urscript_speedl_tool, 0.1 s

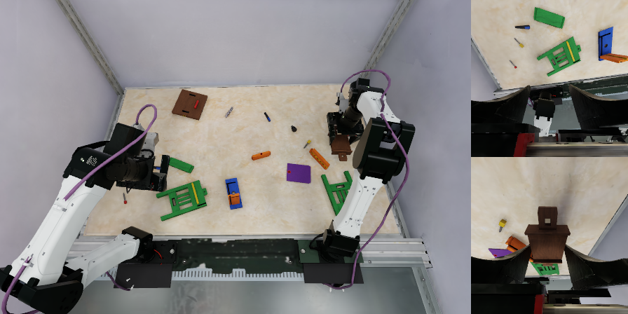R 390 804 510, 2 99 13, 100 -1 -4, 72. L -274 656 276, 5 92 39, 99 0 -14, 87. Camera 862, -2 88 48, 100 3 0

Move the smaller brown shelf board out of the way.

speedl(in_tool([0.000, 0.003, 0.028, 0.00, 0.00, 0.00]), a=5) # right
rq_move(81) # right
speedl(in_tool([0.000, 0.000, 0.000, 0.00, 0.00, 0.00]), a=5) # left
rq_move(1) # left
